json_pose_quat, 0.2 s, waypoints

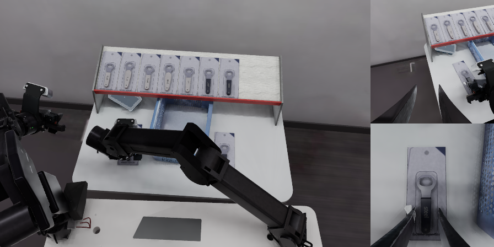R 280 174 16, 47 2 -88, 3 -100 -1, 36. L 291 366 204, 75 -23 -62, -29 -96 0, 35. Camera -215 -36 943, 55 2 -83, 5 -100 1
{"right": {"position": [0.280, 0.174, 0.016], "rotation": [0.009, -0.970, -0.016, -0.243], "gripper": 0.036}, "left": {"position": [0.291, 0.366, 0.204], "rotation": [0.065, 0.890, -0.130, 0.433], "gripper": 0.035}}

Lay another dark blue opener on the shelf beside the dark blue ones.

{"right": {"position": [0.280, 0.174, 0.017], "rotation": [0.006, -0.970, -0.020, -0.244], "gripper": 0.000}, "left": {"position": [0.291, 0.366, 0.203], "rotation": [0.064, 0.892, -0.127, 0.429], "gripper": 0.036}}
